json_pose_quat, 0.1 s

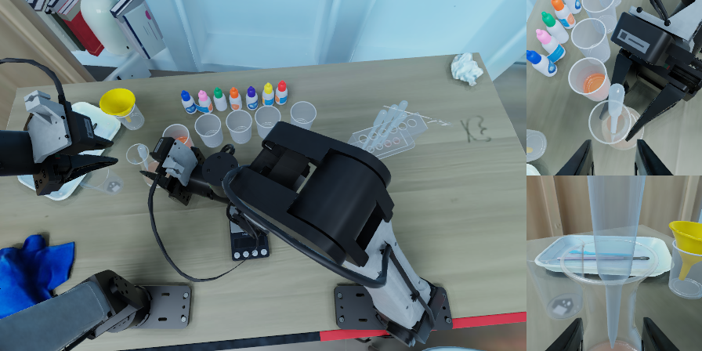R 255 217 55, 31 95 -7, 95 -32 0, 37. L 235 247 159, 34 -60 -72, -93 -34 -16, 27. Camera 55 -6 553, 34 1 -94, 0 -100 -1
{"right": {"position": [0.255, 0.217, 0.055], "rotation": [0.401, -0.593, -0.426, -0.554], "gripper": 0.037}, "left": {"position": [0.235, 0.247, 0.159], "rotation": [0.149, 0.745, -0.554, 0.341], "gripper": 0.027}}

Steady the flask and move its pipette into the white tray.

{"right": {"rotation": [0.401, -0.593, -0.426, -0.553], "gripper": 0.026}, "left": {"position": [0.236, 0.242, 0.165], "rotation": [0.147, 0.731, -0.558, 0.364], "gripper": 0.029}}
